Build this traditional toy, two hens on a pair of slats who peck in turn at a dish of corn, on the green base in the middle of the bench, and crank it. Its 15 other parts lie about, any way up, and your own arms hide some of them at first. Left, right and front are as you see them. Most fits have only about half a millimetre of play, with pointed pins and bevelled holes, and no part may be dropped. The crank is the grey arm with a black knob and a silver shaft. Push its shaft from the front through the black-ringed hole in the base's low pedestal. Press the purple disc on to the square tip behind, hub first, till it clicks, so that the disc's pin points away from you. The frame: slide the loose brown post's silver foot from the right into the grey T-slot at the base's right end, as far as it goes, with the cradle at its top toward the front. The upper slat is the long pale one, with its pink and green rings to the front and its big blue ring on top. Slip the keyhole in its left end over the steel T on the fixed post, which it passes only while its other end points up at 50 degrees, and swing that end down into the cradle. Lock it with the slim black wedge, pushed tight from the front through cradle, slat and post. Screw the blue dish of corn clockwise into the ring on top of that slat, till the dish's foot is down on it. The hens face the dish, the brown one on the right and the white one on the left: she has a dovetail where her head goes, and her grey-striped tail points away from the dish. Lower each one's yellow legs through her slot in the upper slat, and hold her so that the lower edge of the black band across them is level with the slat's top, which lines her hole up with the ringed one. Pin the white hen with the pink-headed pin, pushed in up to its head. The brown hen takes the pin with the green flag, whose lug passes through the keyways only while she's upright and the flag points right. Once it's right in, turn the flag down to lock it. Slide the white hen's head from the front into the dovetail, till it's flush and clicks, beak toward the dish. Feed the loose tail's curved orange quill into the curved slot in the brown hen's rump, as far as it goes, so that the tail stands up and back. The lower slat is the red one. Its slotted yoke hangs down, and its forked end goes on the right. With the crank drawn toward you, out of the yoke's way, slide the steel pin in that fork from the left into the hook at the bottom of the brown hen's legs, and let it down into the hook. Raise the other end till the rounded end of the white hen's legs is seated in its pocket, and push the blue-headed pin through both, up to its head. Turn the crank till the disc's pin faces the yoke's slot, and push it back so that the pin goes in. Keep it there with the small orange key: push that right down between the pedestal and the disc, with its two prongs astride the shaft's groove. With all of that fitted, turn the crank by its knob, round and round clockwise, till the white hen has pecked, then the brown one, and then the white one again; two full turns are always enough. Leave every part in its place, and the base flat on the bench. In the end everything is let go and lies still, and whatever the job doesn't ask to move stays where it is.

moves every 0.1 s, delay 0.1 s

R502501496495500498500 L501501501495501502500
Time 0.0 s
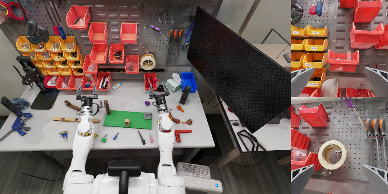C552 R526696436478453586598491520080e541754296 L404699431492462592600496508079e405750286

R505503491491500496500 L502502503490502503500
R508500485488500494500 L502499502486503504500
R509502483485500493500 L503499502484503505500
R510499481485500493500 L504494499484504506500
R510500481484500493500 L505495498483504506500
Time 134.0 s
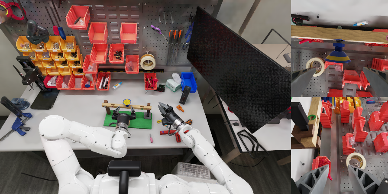C552 R530708397438500579503400503031e606693267 L474704391499522598400507498075e407650321

L511474501489488495500e525471489
L511482503489488495500e528475491
L510486504489488496500
L509491504488488496500
L509493504488487495500e530485494
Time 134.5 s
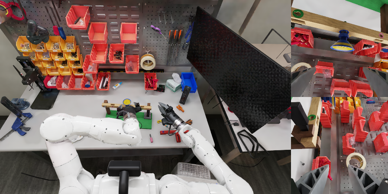C552 R530708397438500579503400503031e606693267 L478697390481544588404510474075e418640317

L509494505488487496500e533484492
L508493506489487497500
L503499509488486496500
L499506511487486496500
L491516516488486496500
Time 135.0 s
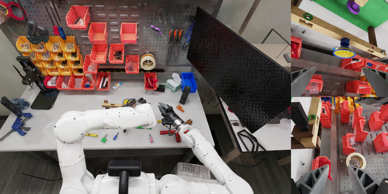C552 R530708397438500579503400503031e606693267 L482697392467565568413507451075e432635316

L487522518489488497500
L488519513492492498500e514504503
L490515510496495499500e511500499
L490511511498496500500
L491513510498497500500
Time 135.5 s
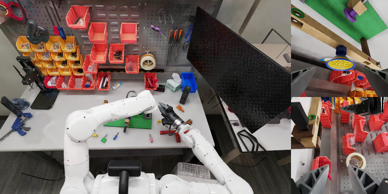C552 R530708397438500579503400503031e606693267 L478705398462576553421503438075e440637317

L494512508e509499498
L495510506e510494493
L493504507
L494505505
L496507504
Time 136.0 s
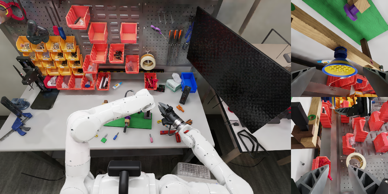C552 R530708397438500579503400503031e606693267 L475710401461577551422502437075e442637317

L496508505e511496494
L495507505e512494492
L494500504
L496500502
hold
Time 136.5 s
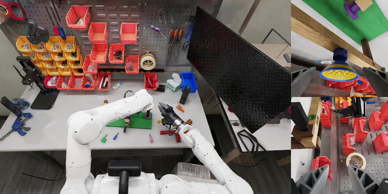C552 R530708397438500579503400503031e606693267 L474712402461577551423502437075e444635315

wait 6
L500501500499500501500
L500500500499500501495
L500500500500499500495e505498497
L499500500500499500495e504497496
L499498501501500501495
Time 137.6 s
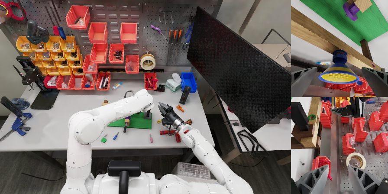C552 R530708397438500579503400503031e606693267 L474713402460577550423501436071e446635315

L500499500500500500495
L500500500500500500495
L500500500500500500495
L500500500500500500495
L501500500500500500495
